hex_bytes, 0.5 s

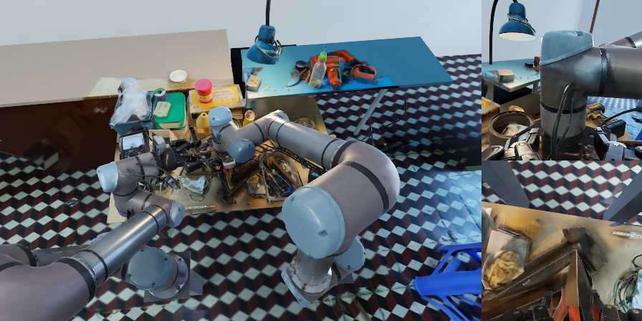R -61 912 478, 3 99 -14, -97 0 -25, 45. L -130 706 458, 80 32 51, 58 -17 -80, 64. Camera 1006, -1 86 50, 100 1 0

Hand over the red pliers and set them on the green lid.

8027FD8438018017E778C80080080080080080044E
